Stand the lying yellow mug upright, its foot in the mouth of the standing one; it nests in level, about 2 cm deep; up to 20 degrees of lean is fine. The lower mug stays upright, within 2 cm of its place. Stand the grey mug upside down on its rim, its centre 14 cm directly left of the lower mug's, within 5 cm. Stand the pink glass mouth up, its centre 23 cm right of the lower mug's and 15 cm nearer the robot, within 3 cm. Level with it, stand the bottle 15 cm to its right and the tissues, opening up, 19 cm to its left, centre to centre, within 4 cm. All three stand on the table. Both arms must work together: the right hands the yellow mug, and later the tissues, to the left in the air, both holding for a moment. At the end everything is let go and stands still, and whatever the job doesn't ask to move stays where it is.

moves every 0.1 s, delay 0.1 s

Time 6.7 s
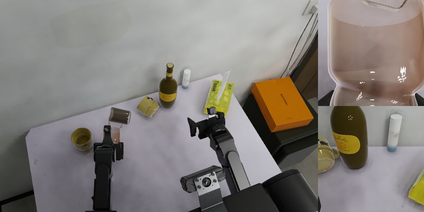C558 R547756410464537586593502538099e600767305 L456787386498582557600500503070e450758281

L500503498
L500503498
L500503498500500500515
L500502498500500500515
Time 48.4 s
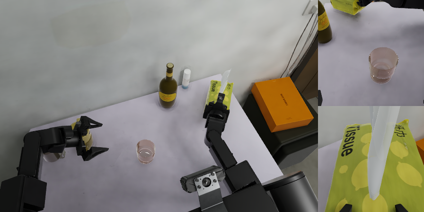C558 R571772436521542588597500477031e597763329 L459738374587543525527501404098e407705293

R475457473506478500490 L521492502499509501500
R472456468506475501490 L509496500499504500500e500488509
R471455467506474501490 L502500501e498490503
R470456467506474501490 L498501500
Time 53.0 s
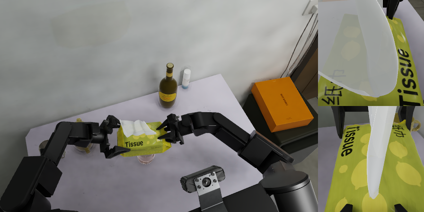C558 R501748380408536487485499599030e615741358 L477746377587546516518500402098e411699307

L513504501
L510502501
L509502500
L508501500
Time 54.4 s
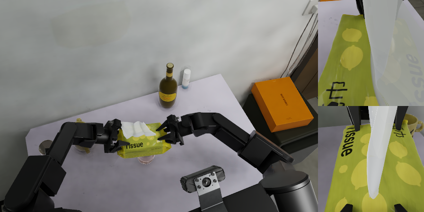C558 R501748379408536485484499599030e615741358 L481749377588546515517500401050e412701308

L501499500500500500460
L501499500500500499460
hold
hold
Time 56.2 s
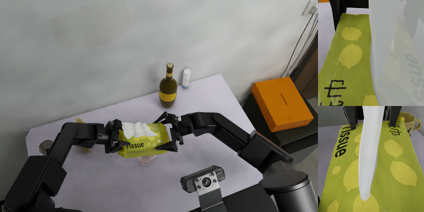C558 R501748380408537486485500599099e615741358 L482749377588545514516499401046e412701308

hold
hold
R503497500
R506494501
R513487502
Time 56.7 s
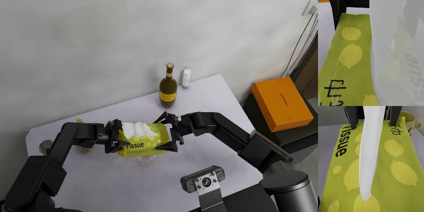C558 R501748380408537486485500599099e615740359 L482749377588545514516499401046e412701308

R520483503
R527480513501504501500 L496500499
R528478519501506501500 L493500497
R526483531501511502467 L484502493
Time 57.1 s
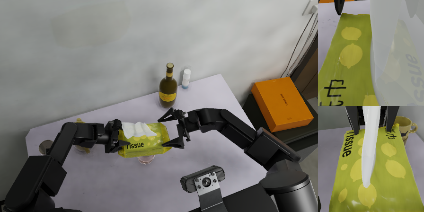C558 R508742382407536487486500599099e620737359 L482748377589544514516499401046e412701308

R523489540502515502467 L474504489500498500490
R520495551501520503480 L465504486500496500490
R519502557500523503500 L462507482499496500490
R520507561499525503500 L462506481499497499490
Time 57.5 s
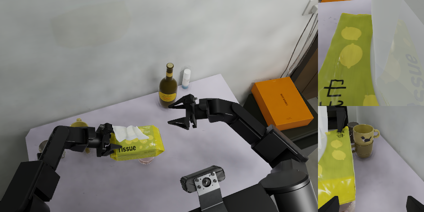C558 R515735399405530509509497600064e625735358 L473748373589544515517500401045e409701302

R519507561499525504500 L463505482499497499490
R516504558499523505500 L463506484499496499490
R516506558499523504500 L462508485499496500490
R515505553499521503500 L464515488499496500490e494494487
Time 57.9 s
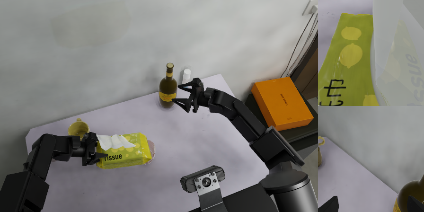C558 R522735424413525542542497591065e622738356 L461750365590542515517501401045e406700294

R512502546500518503500 L467520491499497500490e497494495
R509499532501512503500 L471529491497499502490
R507501521499507502500 L473531496498499501490
R505503511499504500500 L477535497498500501490
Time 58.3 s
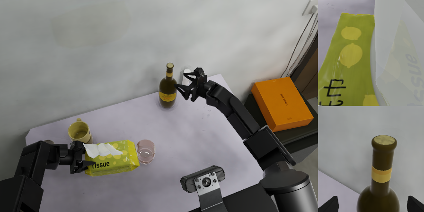C558 R525736439422521559560499580065e617741357 L450757361590541516517501401045e405700292

R503502506e495504499 L482539498498501501490
R502501503e496504498 L487534499498502500490
R502502502 L487530499497501501490
R503504501 L488522500
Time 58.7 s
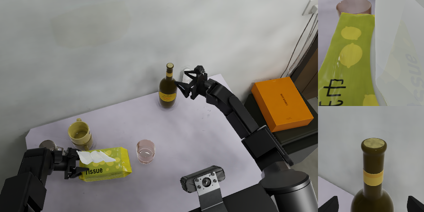C558 R526735441423520561562499578065e616741357 L444768360590540514514501401045e407702297

R503504501 L491515501
R502503501 L494508501
R502502501 L497506500
L499504500
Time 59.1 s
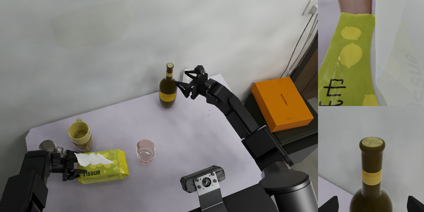C558 R526735441424521561563499578065e616741357 L440773360590541514515500401045e409703300

L499504500
L499503500
L499503500
L499502501
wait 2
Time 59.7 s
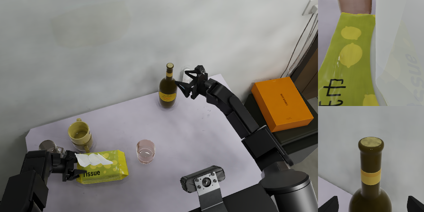C558 R526735442424521562563499578065e616741357 L440774360590542513515499401045e409703300

hold
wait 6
R497501503 L500502500
R494502505 L500504501
R485503510 L500509501499501501490
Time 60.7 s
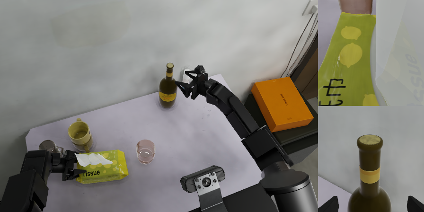C558 R527736442424522562563499577065e615741358 L440774360590542513515500401045e409703301

R477501513 L500513501
R474499515 L500513502498500501490
R475501514 L499514502
R481504512 L499512500
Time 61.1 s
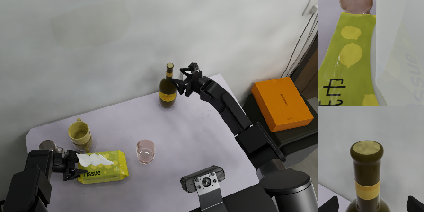C558 R521738447425521563564500577065e609741361 L440778361589543512514499401045e411705304

R485502510 L499510499498499501490
R487499507 L499506497
R487499507 L500505497
R489498505 L501504497499500500540
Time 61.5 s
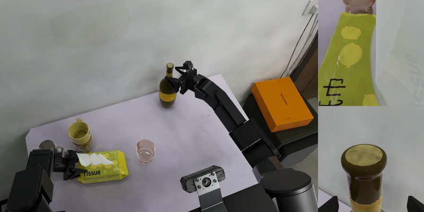C558 R517740451425522563564500577065e605740364 L440780362589544512514499401045e413706306

R491497503 L501504497499500500540
R494496501 L501504497499500500540
R494495500 L501506495498500500528
R494495500 L501507494498500500514
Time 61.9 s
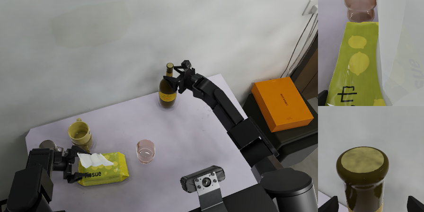C558 R515741452425522563564500577065e603739365 L440779363589544513514499401085e413705306

R494495500 L501506495499500500506
R496496500 L500500498
R498498500 L500495500e498493502
R499500500500500500460 L500489500e496489499
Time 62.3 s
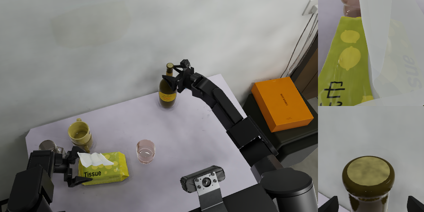C558 R514739452425521562564500577065e602739366 L440781361589544512514497401099e413706306

R500500500500500500460 L497483499
R500499500500500500460 L492472501
R500500500500500500469 L488464501
R501499501500500500471 L481458502
